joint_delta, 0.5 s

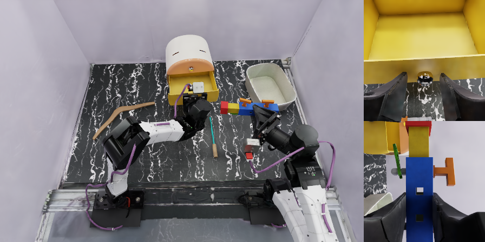R joints 5 23 34 -16 -39 -87, 227 -202 308, 71 70 -9, 12 0 99, 32. L joints -53 110 67 23 -53 -16, 400 -7 148, 98 4 -22, 4 -100 0, 46. Camera -178 25 951, 50 2 -86, 0 -100 -3

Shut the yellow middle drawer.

R502499484573513487468 L578594621498585548501
